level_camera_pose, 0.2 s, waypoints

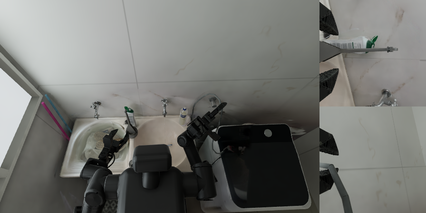R 395 880 573, 77 -14 63, 0 98 22, 26. L -255 1085 488, 25 38 89, 96 0 -27, 66. Camera 1334, 0 85 53, 100 0 0
R599720393577486563500598522026 L436771372525538589596500473066

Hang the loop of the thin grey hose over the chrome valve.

R599720393577486563500598522016 L436771372525538589596500472066
